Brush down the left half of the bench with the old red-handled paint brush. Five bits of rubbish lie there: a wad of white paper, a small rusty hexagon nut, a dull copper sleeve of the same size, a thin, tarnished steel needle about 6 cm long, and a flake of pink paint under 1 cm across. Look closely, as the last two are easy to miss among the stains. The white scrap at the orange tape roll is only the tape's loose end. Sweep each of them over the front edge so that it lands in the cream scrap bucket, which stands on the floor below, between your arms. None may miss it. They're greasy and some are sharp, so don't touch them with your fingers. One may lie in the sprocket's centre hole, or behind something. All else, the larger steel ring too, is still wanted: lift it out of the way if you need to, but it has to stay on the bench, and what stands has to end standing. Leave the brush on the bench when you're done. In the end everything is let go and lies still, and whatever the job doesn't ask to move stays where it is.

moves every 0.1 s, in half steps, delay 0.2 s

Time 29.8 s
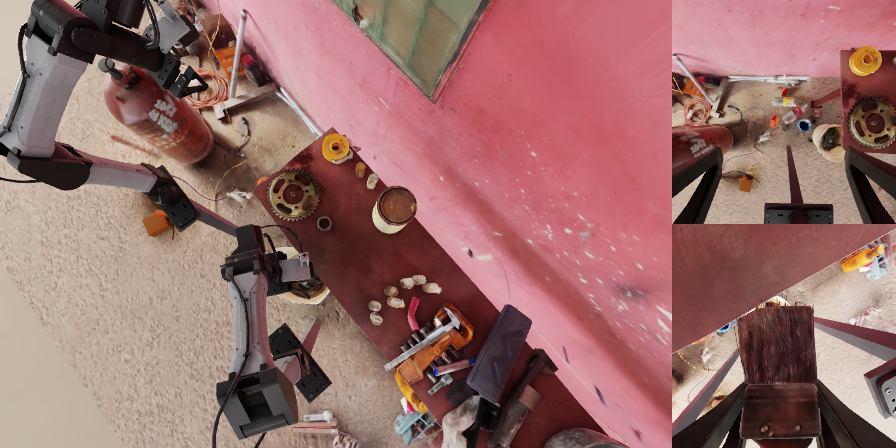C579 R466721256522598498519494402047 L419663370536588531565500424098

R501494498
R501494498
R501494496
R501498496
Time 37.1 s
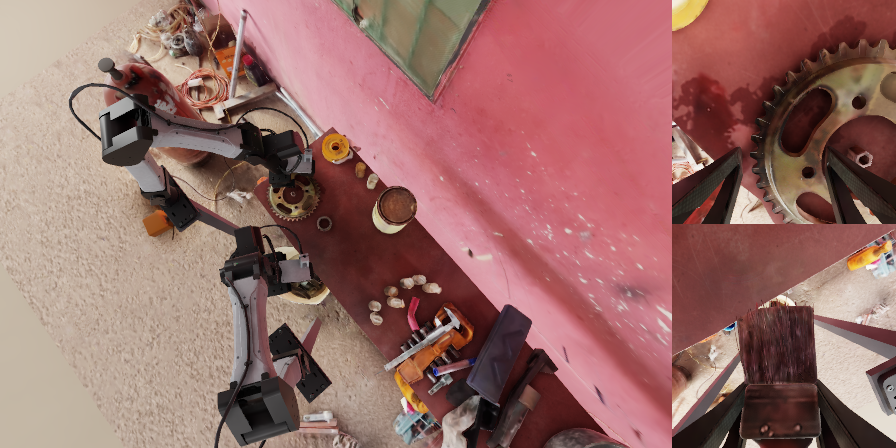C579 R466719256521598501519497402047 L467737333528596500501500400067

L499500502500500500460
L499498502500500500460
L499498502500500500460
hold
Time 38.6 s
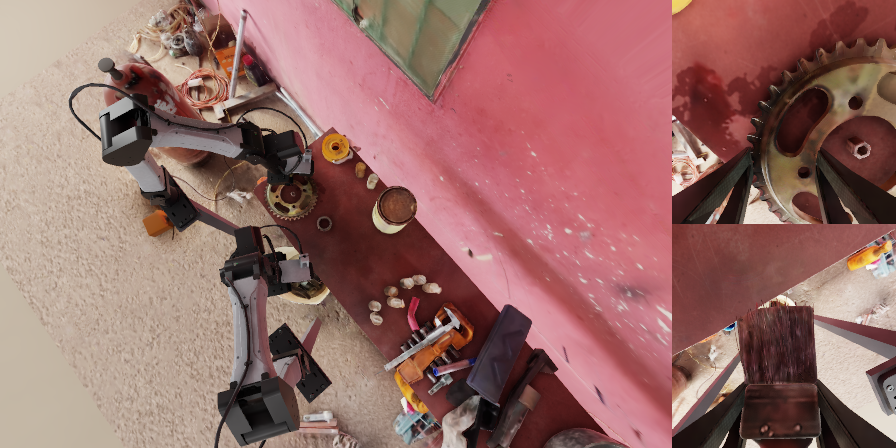C579 R466719256521598501519497402047 L466737332524597500501499400051

L518462502501500490490
L518462502501500490490
L518464502499500489490
L521466501500500487490
L523468499500502487490
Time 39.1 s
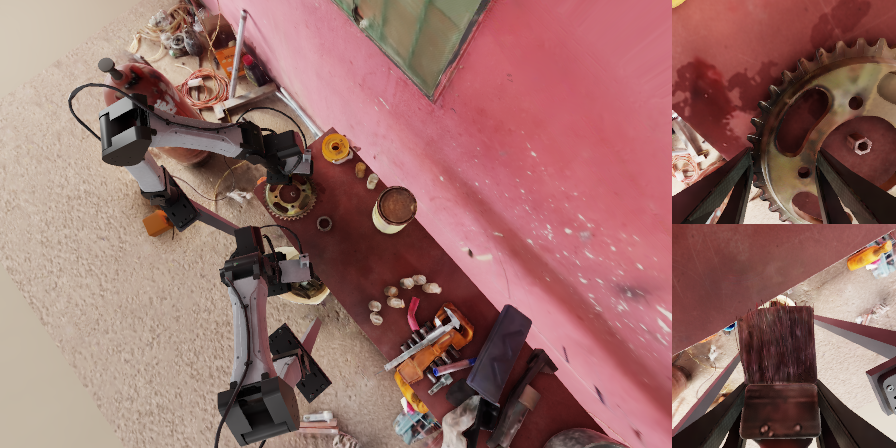C579 R466719256521598501519497402047 L465736333522597500502500400051

L522470497498502487490
L520474496497502489490
L514484496496502492490
L510494495
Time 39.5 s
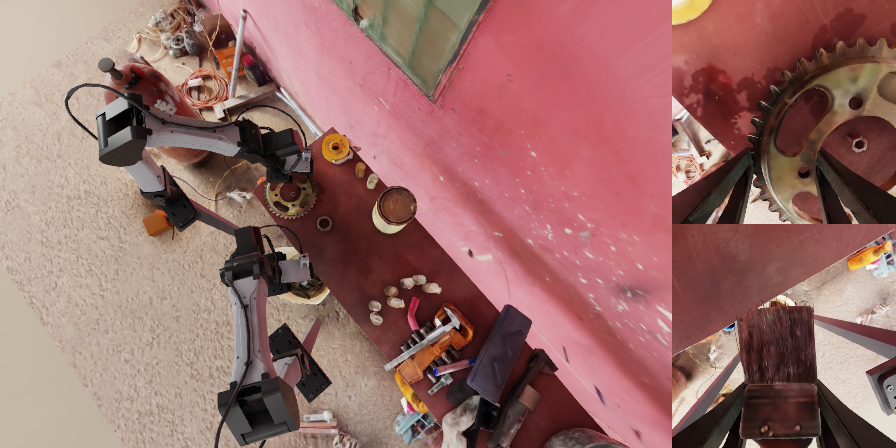C579 R466719256521598501519497402047 L466734333525597501502501400051

L504500493
L504500495
hold
hold
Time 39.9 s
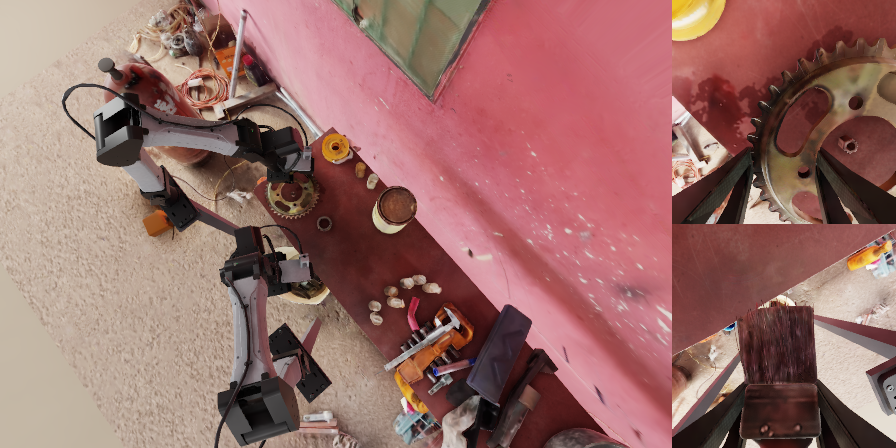C579 R466719256521598501519497402047 L467732333527596500501500400051

hold
hold
L507480511
L512456521
L522446535
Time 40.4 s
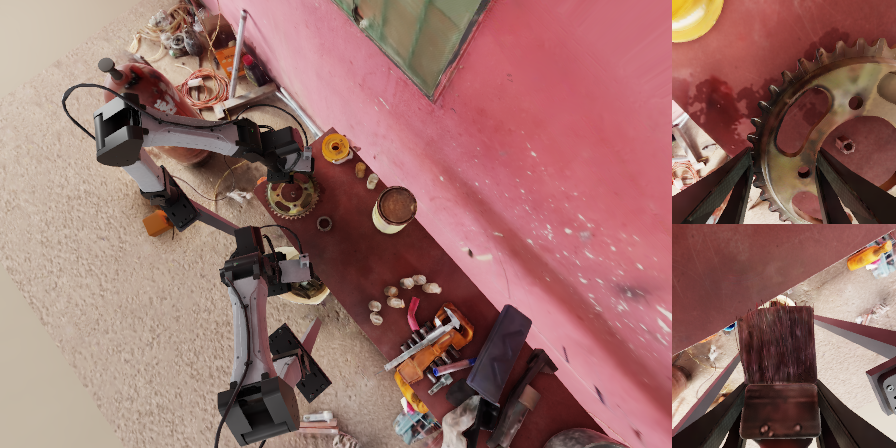C579 R466719256521598501519497402047 L467731332527596499501499400051

L527448545
L534468558
L537492565
L540518570499500510490
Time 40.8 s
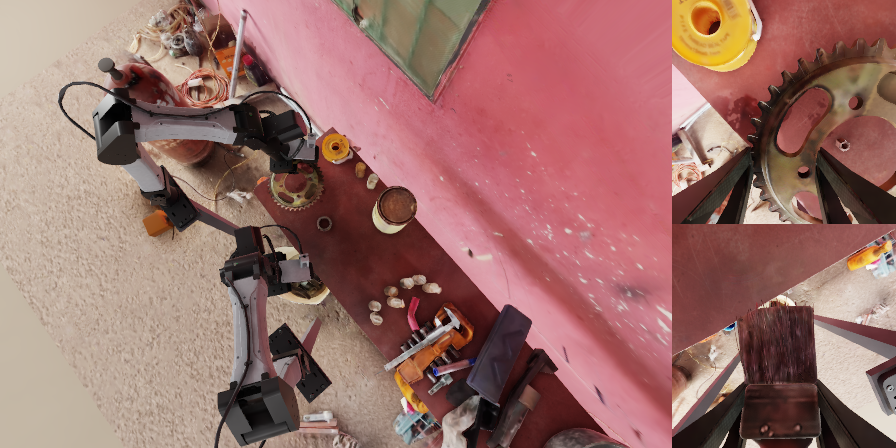C579 R466719256521598501519497402047 L472720338531595500501500400051

L535534571498500512490
L523536550498502512490
L523530546497502509490
L524526542497502509490
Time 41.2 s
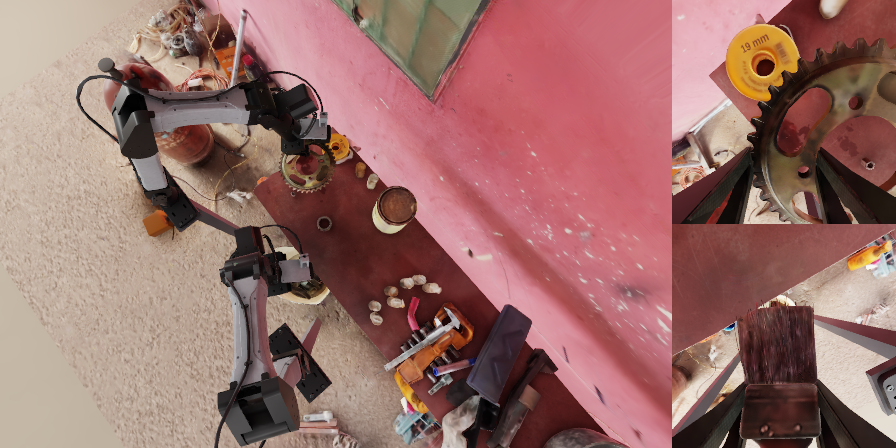C579 R466719256521598501519497402047 L480717350531595502502501400051

L527526545496502507490
L515530532496500507490
L508532526495500509490
L506532521494502511490
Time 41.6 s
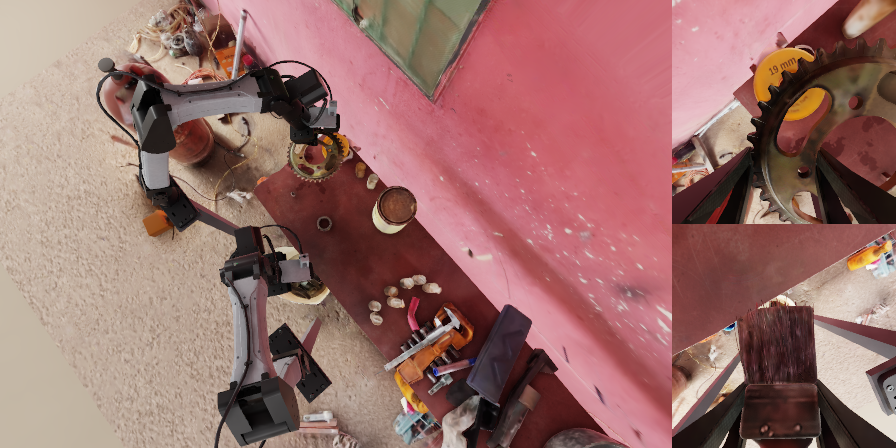C579 R466719256521598501519497402047 L486716357532595502502501400051

L510532520495502509490
L508532522495500509490
L503532518495500509490
L501534515495500509490
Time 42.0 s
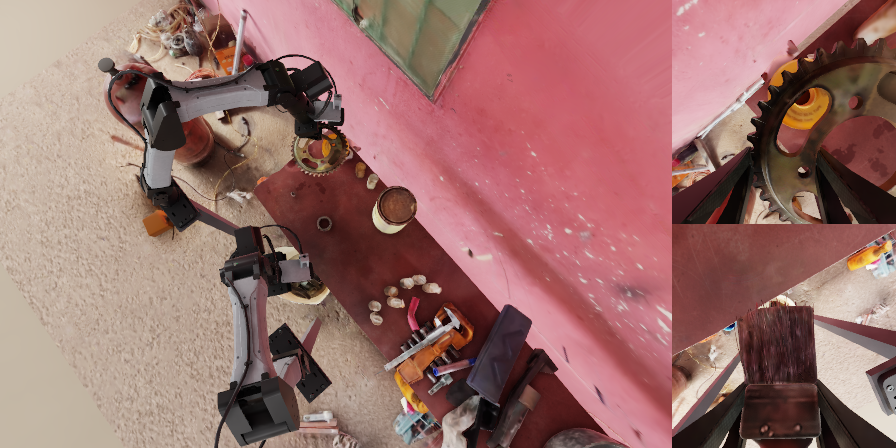C579 R466719256521598501519497402047 L488716361531595502501501400051

L501534515495500509490
L501534515495500509490
L500534513495498509490
L496534507495498509490
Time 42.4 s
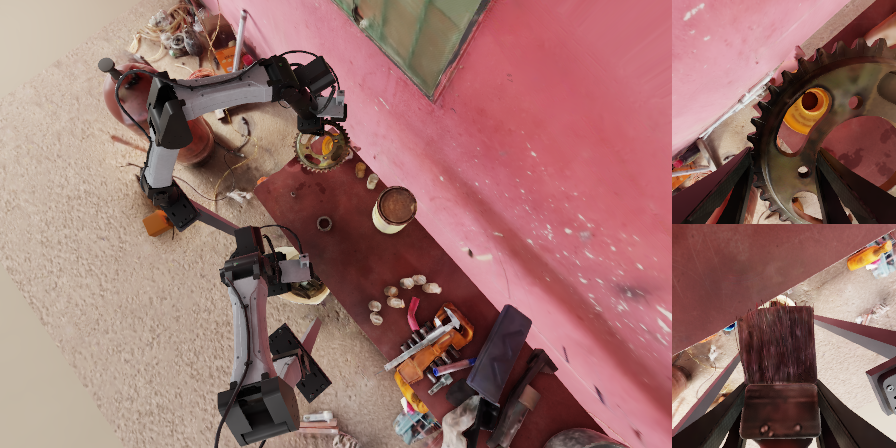C579 R466719256521598501519497402047 L490716364531595502500502400050

L492536504494498511490
L491536501494498511490
L491536501495498509490
L491536501495498509490
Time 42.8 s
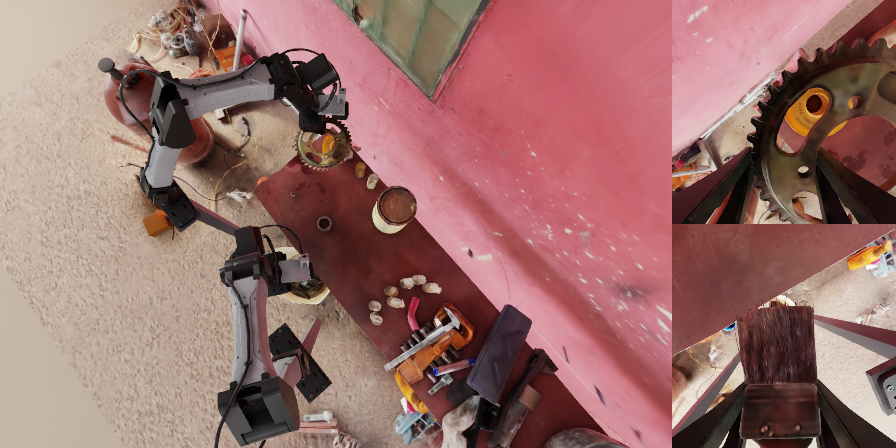C579 R466719256521598501519497402047 L491716365531595502501502400050

L491532501495498509490
L491522501496500507490
L496510501
hold
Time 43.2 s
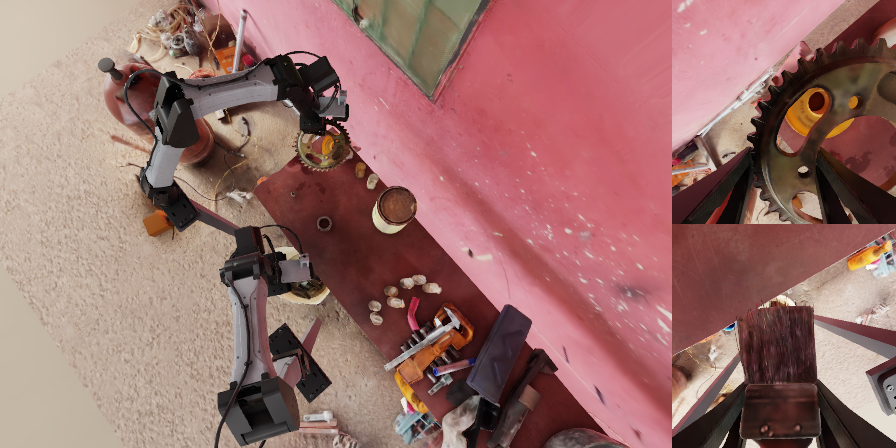C579 R466719256521598501519497402047 L490720365528596500501500400050

L503494499
L503494499
L501496498
L503496499
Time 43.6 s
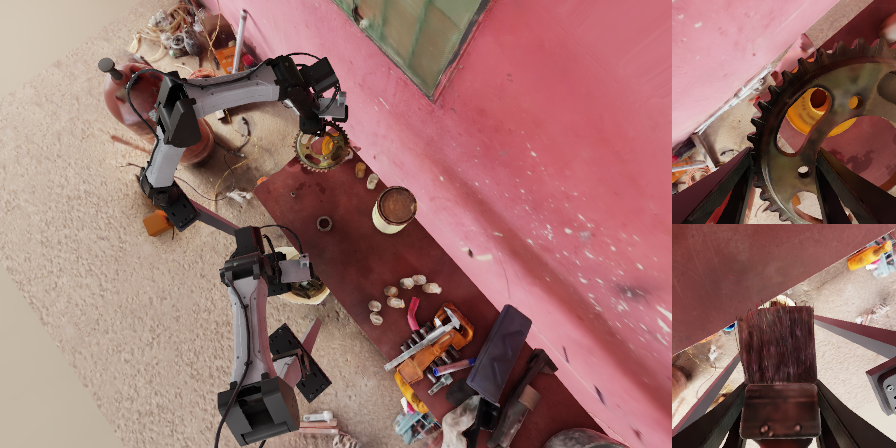C579 R466719256521598501519497402047 L490721365527596499501499400050

hold
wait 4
R498500531499484502490
R495500559499470504490
R491498585499456504490
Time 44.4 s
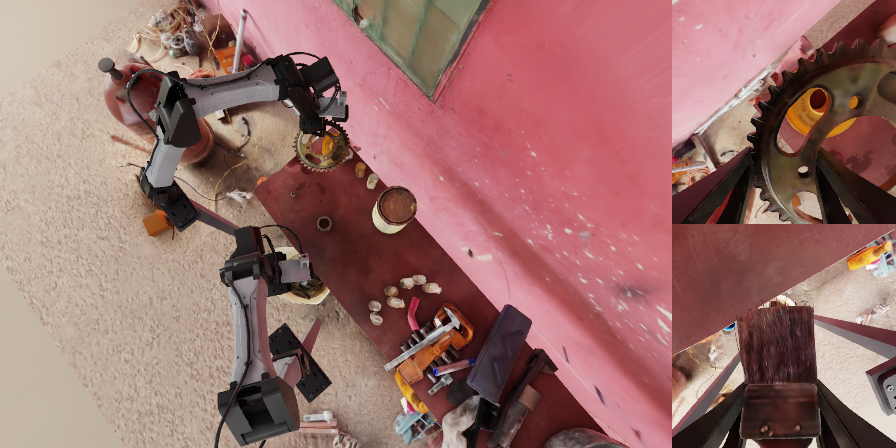C579 R466719256521598501519497402047 L490721365527596499501499400050

R490498600498448506490
R492498601498446506490
R494500601496444505490
R495500572496458505490
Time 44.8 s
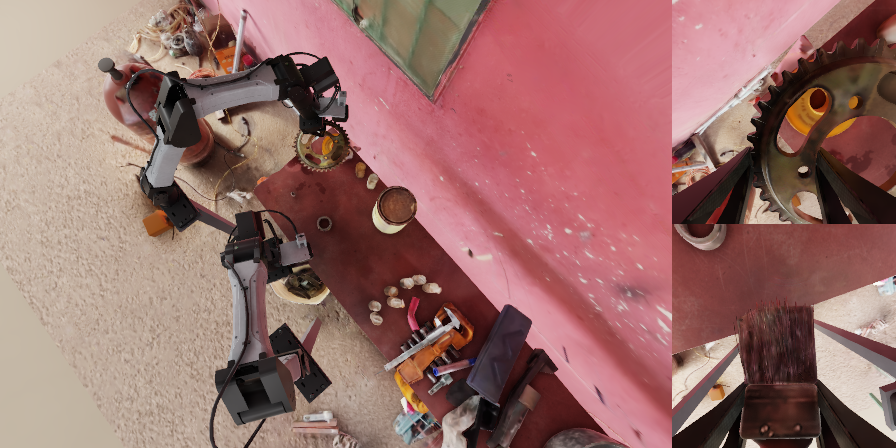C579 R465719267519598504537496407047 L490721365527596499501499400050

R495500572498458506490
R494500582498454506490
R494500570498464506490
R496504570496460505490
